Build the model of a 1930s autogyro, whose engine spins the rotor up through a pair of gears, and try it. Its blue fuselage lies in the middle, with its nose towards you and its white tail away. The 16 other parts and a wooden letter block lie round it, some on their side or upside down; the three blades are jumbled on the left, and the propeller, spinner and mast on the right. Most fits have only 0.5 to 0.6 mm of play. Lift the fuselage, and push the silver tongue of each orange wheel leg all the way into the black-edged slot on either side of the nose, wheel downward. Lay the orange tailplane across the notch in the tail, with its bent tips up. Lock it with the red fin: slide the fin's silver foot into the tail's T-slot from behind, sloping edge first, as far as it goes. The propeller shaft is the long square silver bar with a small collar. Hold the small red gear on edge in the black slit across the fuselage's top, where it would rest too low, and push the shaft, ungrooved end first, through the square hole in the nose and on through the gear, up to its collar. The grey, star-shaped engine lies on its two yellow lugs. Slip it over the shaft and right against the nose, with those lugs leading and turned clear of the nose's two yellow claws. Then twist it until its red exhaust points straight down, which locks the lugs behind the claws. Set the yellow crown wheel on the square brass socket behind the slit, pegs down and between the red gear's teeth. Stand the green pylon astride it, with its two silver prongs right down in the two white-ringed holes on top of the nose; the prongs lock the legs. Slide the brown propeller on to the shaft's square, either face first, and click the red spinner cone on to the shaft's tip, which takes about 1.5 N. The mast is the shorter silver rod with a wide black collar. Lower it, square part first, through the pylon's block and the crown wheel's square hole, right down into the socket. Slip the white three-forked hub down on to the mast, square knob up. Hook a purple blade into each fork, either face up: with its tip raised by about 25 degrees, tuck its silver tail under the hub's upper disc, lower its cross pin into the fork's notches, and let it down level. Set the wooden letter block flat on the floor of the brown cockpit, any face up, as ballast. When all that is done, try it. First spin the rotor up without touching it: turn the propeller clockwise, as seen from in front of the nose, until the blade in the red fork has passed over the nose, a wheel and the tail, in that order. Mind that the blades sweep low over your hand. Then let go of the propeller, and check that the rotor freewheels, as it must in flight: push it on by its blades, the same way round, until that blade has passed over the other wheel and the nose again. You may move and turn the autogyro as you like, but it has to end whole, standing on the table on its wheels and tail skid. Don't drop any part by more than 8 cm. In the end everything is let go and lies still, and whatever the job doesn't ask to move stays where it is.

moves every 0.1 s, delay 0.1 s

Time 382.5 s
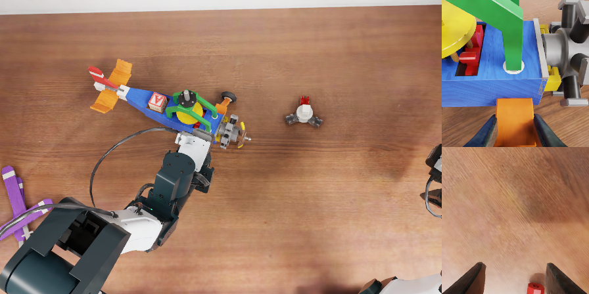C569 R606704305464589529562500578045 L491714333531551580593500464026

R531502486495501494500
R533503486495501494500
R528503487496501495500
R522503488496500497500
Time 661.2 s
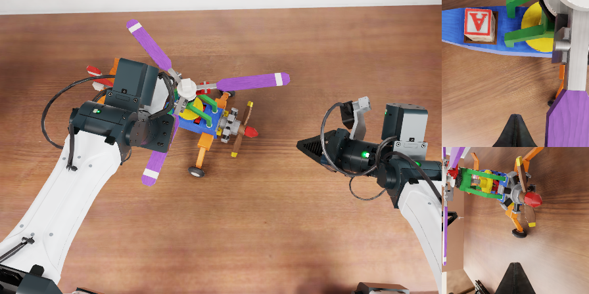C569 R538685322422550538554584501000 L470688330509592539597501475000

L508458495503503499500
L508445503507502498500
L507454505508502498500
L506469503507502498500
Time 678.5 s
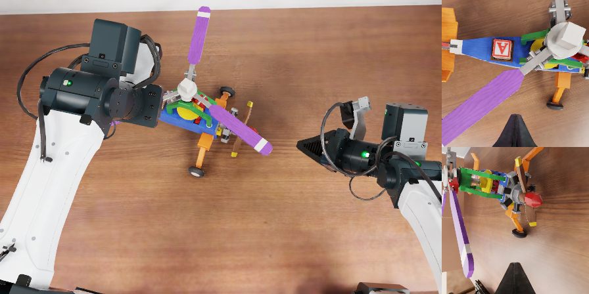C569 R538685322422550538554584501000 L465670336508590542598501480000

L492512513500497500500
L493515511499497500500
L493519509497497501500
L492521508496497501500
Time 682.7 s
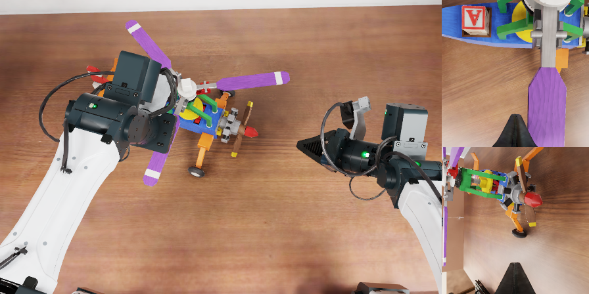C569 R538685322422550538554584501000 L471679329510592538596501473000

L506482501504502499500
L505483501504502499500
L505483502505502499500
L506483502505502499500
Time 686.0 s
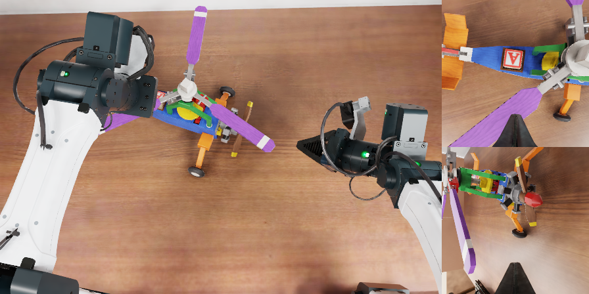C569 R538685322422550538554584501000 L463670340507589544599501483000

L493520508497497500500
L494519505496497501500
L495519502496498501500
L496517501496498501500
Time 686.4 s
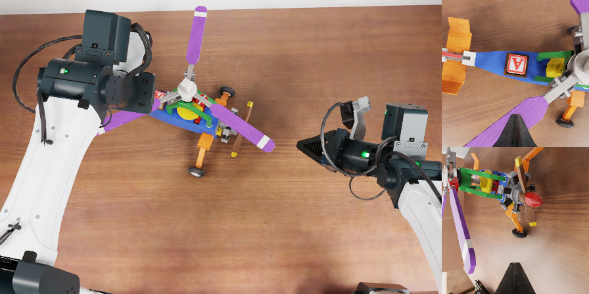C569 R538685322422550538554584501000 L462671342506589545599501485000

L497517501496498500500
L496516501496498500500
L496517500496498500500
L497515500496499500500
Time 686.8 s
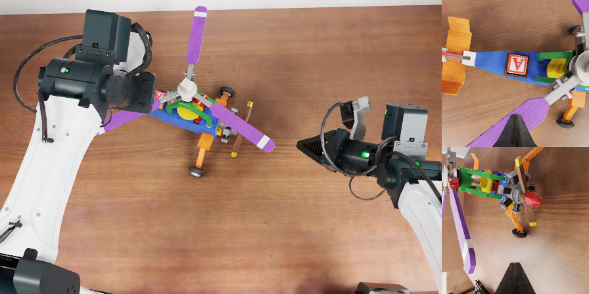C569 R538685322422550538554584501000 L462672342506589545599501485000

L499510499
L500504500
hold
hold
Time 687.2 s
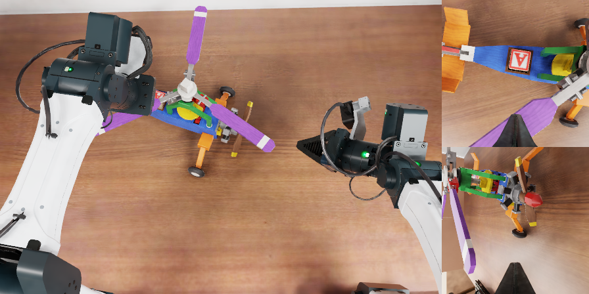C569 R538685322422550538554584501000 L461675342505591542599501486000

hold
L498491508500499500500
L497482517500498500500
L497493520
L498507518504498500500
L499519510503499500500
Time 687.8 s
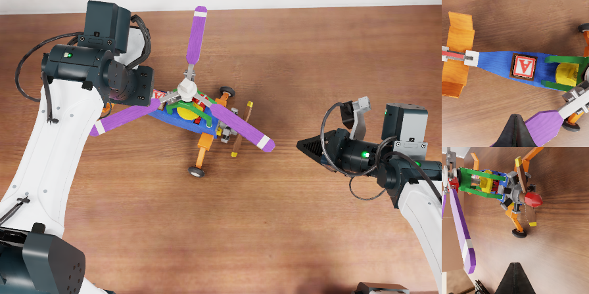C569 R538685322422550538554584501000 L460675347505591542599501487000

L499527501
L500525494
L501521490
L504511480500501500500
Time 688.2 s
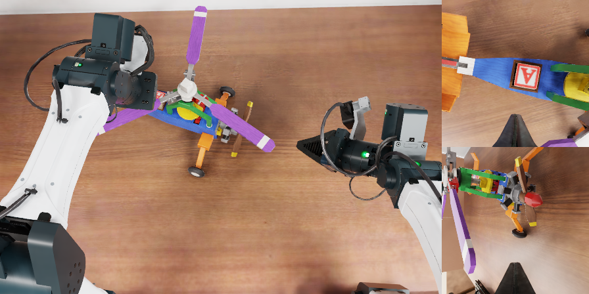C569 R538685322422550538554584501000 L460686348504591541599501487000

L507499473501503500500
L512487470503505499500
L518483471505507499500
L521486474504508499500
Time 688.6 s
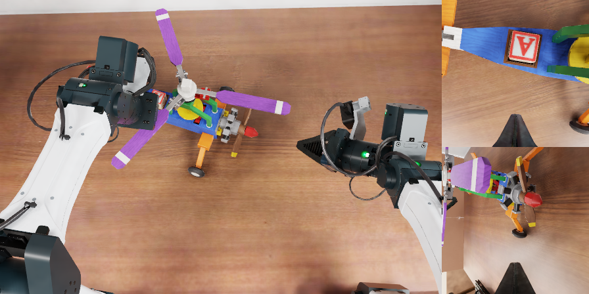C569 R538685322422550538554584501000 L461688338505592539599501485000

L521489477503508499500
L519491482503507499500
L517491485503506500500
L517490487503506499500
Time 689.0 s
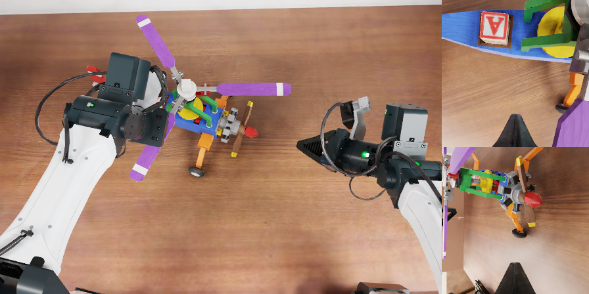C569 R538685322422550538554584501000 L467688332508592539598501478000

L517489489503506499500
L514479491503505499500
L511470492503504499500
L508458496504503499500
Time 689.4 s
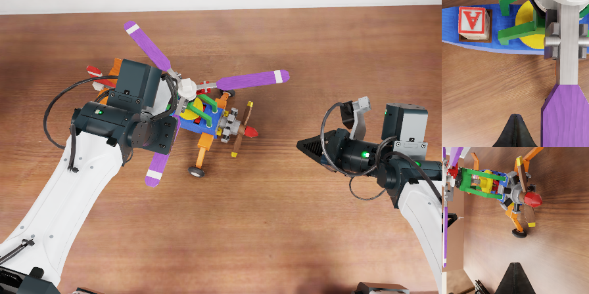C569 R538685322422550538554584501000 L470688328509593536596501473000

L508446503507502498500
L507454505507501498500
L506469503507501498500
L505480501505501499500
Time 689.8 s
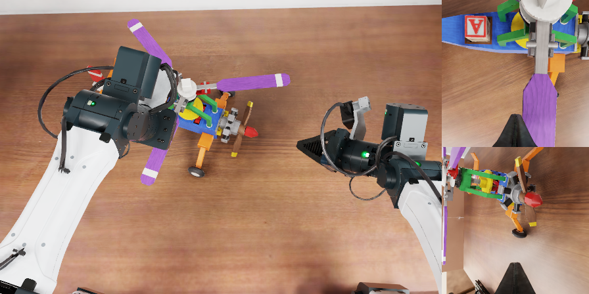C569 R538685322422550538554584501000 L471679329510592538596501473000

L504483499504501499500
L505483500504501499500
L505483499504501499500
L503484501504501499500
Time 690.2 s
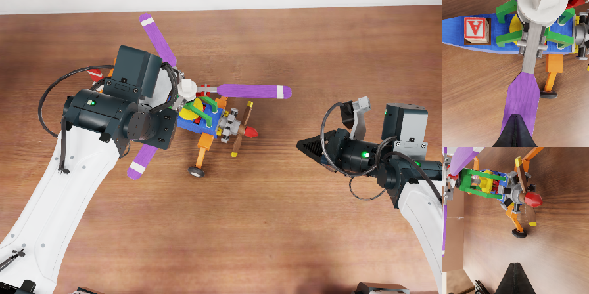C569 R538685322422550538554584501000 L472678329510592538596501472000

L501488500503500499500
L500494500
hold
hold
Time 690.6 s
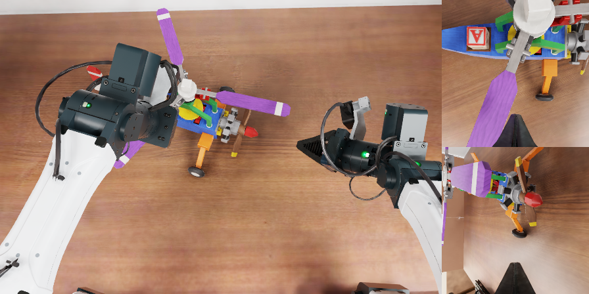C569 R538685322422550538554584501000 L472674329512590541596501472000

hold
hold
hold
hold
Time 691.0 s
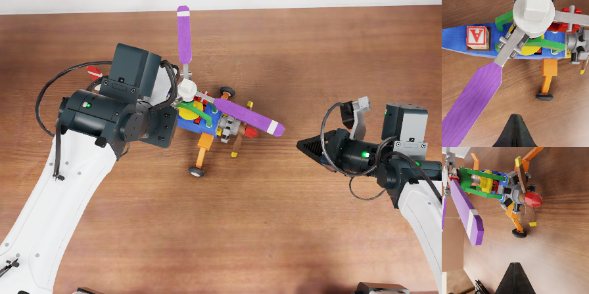C569 R538685322422550538554584501000 L472674329511590541596501472000

hold
hold
hold
hold
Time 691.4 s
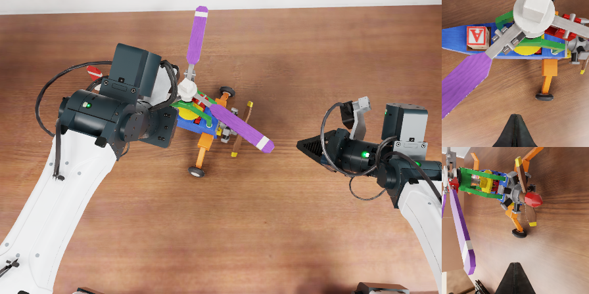C569 R538685322422550538554584501000 L472674329511590541596501472000

hold
hold
hold
hold
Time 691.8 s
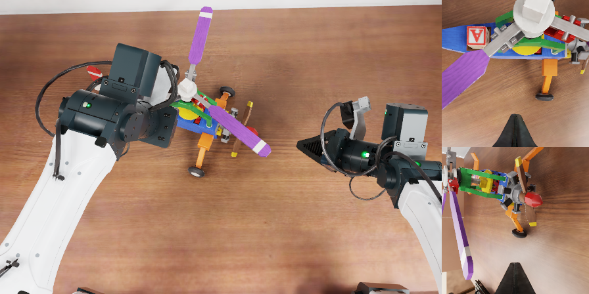C569 R538685322422550538554584501000 L472674329511590541596501472000

L491490511500497500500
L482479522500494500500
L478485532501492500500
L478502531500492500500
L482514524497494501500
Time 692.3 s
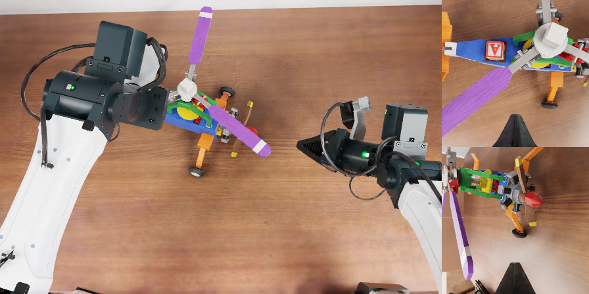C569 R538685322422550538554584501000 L467668335509590543598501479000

L486513520498495500500
L489511518500496500500
L490510515500497500500
L491512513
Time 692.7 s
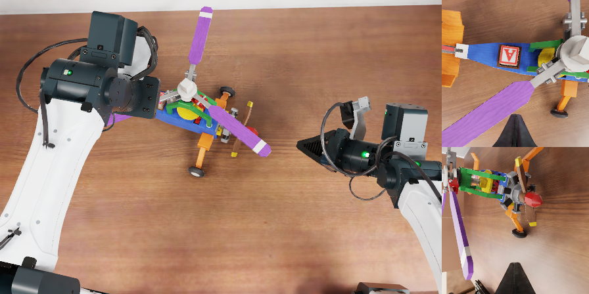C569 R538685322422550538554584501000 L464670339507590543599501483000

L492513512499498500500
L493513511
L493514510499498500500
L492517509498498500500
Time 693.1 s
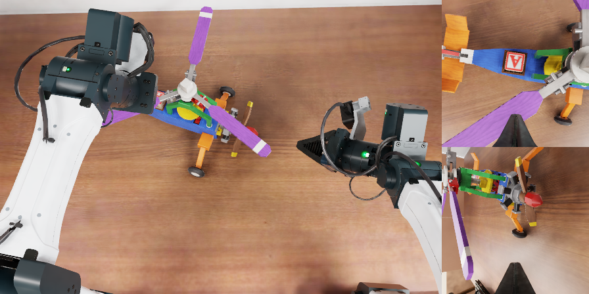C569 R538685322422550538554584501000 L463671342506590544599501485000

L493517506497498500500
L494517504496499501500
L496516502496499501500
L496515502497499500500
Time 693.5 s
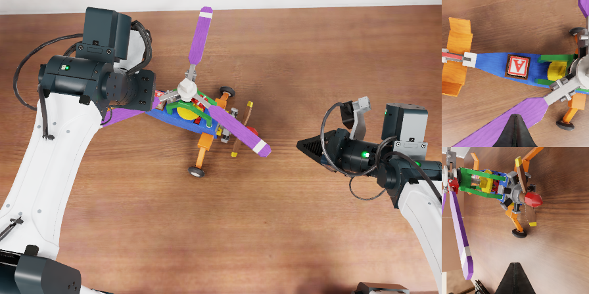C569 R538685322422550538554584501000 L462672343506589545599501486000

L496514502497499500500
L496514502497499500500
L497514500497500501500
L498511499
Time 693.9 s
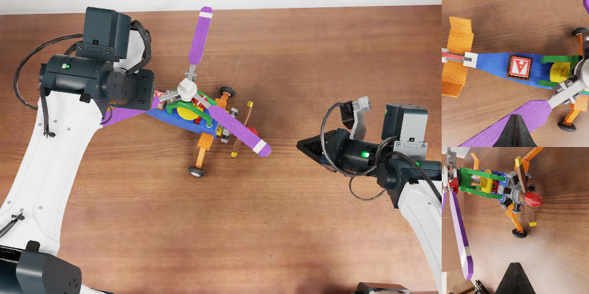C569 R538685322422550538554584501000 L461673344505590544599501487000

L499505499
hold
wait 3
L498504512500499500500
L496508523
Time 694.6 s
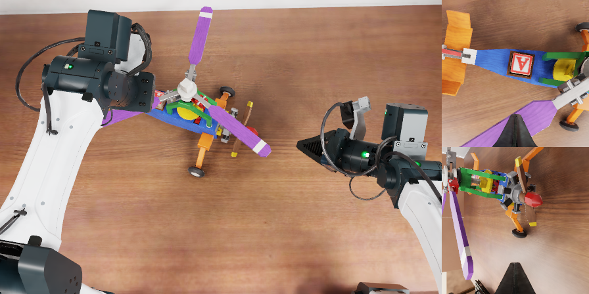C569 R538685322422550538554584501000 L461676344505590542599501487000

L497515521
L500514515
L502511501503500500500
L502517489
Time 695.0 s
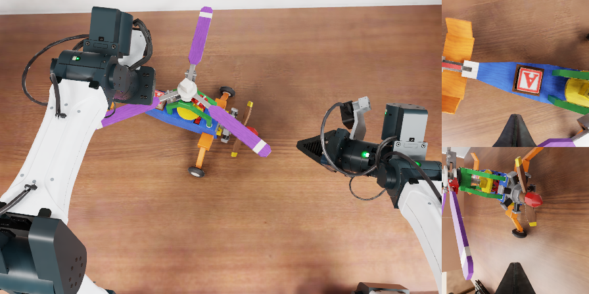C569 R538685322422550538554584501000 L460683350504590543599501488000

L504509477500502500500
L507495471502503499500
L512484468504505499500
L519482469505507499500
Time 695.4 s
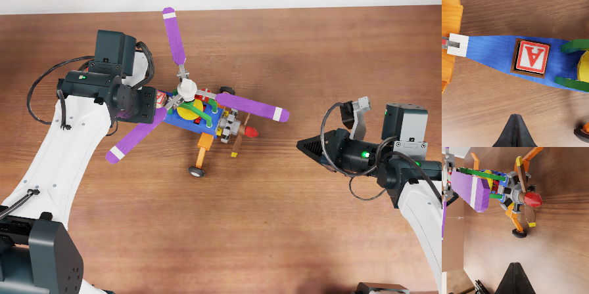C569 R538685322422550538554584501000 L459690343504592538599501488000

L522486472504508499500
L522490476503508499500
L520491482503507499500
L518490485503506499500
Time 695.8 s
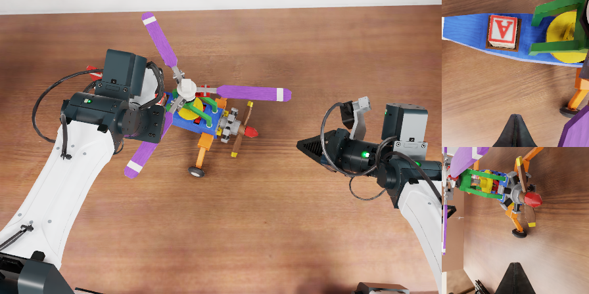C569 R538685322422550538554584501000 L465688333507592539598501480000

L517489488503506499500
L517489488503506499500
L515480490503505499500
L512471491503504499500
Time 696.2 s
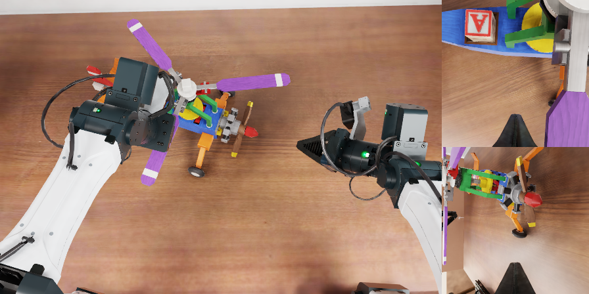C569 R538685322422550538554584501000 L469688331509592539597501475000

L508459494503503499500
L508446502506502498500
L507454505508501497500
L507469504507501498500
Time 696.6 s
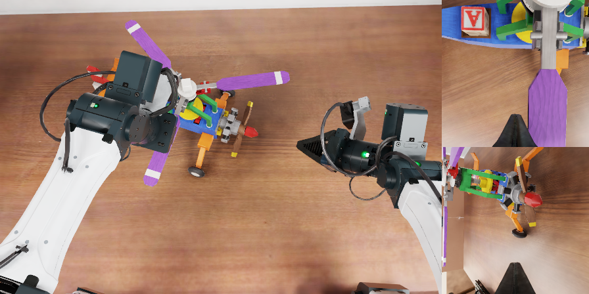C569 R538685322422550538554584501000 L471679329510592538596501473000

L505481500504501498500
L505482500504501498500
L505481500504501498500
L505481501505501498500
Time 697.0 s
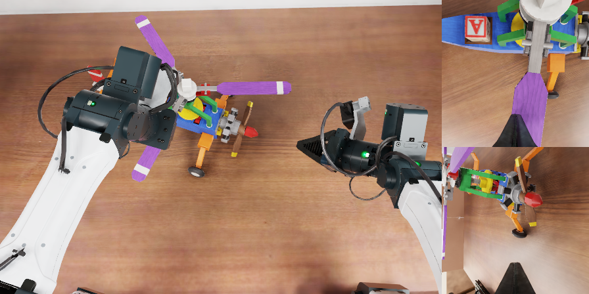C569 R538685322422550538554584501000 L471678329510592538596501473000

L504484500504501499500
L502489499503500499500
L501494500
hold
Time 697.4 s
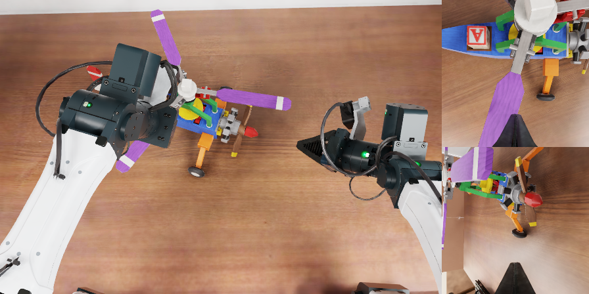C569 R538685322422550538554584501000 L472674329511590541596501472000

hold
hold
hold
hold
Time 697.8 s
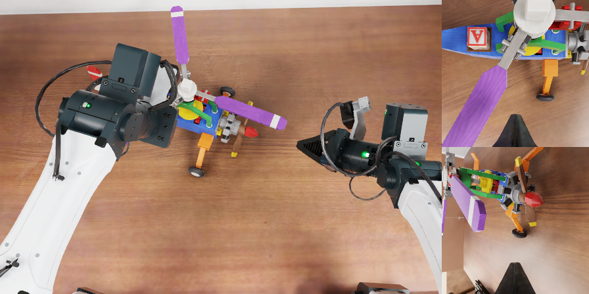C569 R538685322422550538554584501000 L472674329511590541596501472000

hold
hold
hold
hold
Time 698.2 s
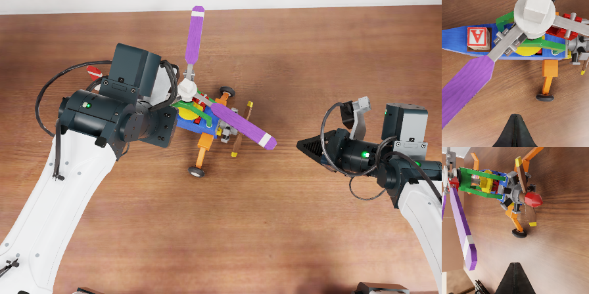C569 R538685322422550538554584501000 L472674329511590541596501472000

hold
hold
hold
hold
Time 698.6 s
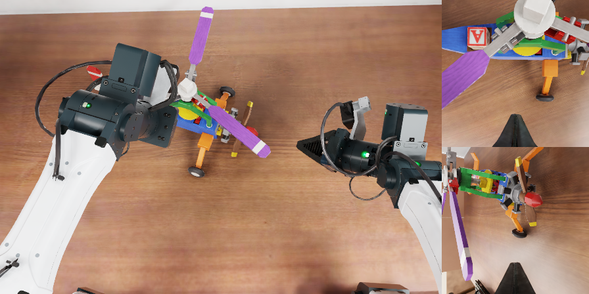C569 R538685322422550538554584501000 L472674329511590541596501472000

hold
L492490508500498500500
L485480517500495500500
L481487524500493500500
L479504525499493500500
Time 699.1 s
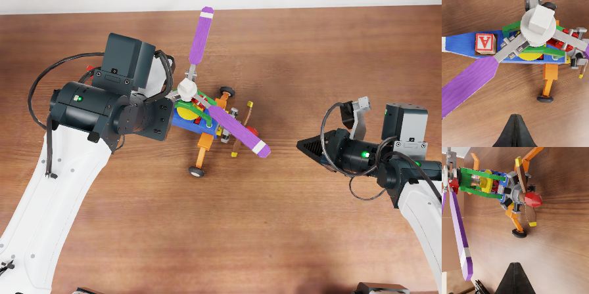C569 R538685322422550538554584501000 L470668331511589544597501475000

L481516519496494501500
L485515516497495501500
L490512514499497500500
L491512512500497500500
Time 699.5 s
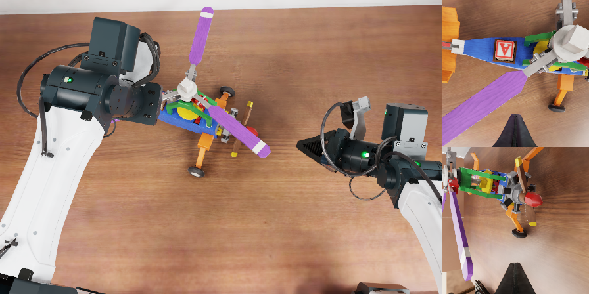C569 R538685322422550538554584501000 L465670336507590543598501481000

L492514511
L492518508497498500500
L492521507496498501500
L492522506496498501500
